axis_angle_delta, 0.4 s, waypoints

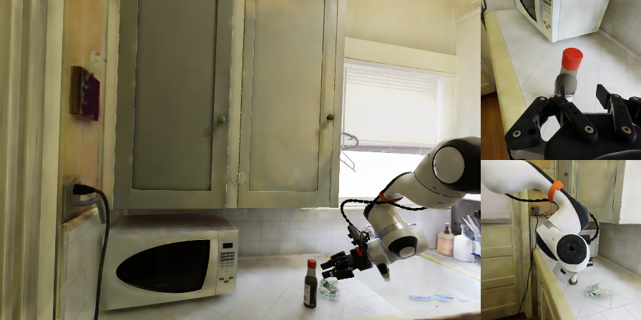R 632 -233 131, 68 55 -48, 67 -74 10, 55. Camera 89 516 529, 84 -55 0, -54 -84 5

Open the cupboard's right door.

position: -1.3 -2.6 16.8; rotation: -0.79 -0.61 -0.10 22.7; gripper: 5.4
